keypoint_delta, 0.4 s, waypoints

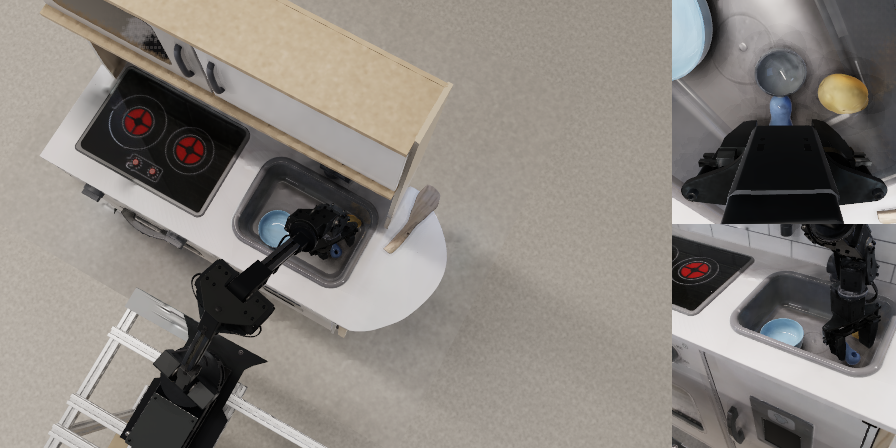R -1 1230 210, 9 98 -15, 88 -1 48, 46. Camera 1261, 0 98 20, 100 0 0

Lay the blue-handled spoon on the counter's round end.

R500521496537498521457500477
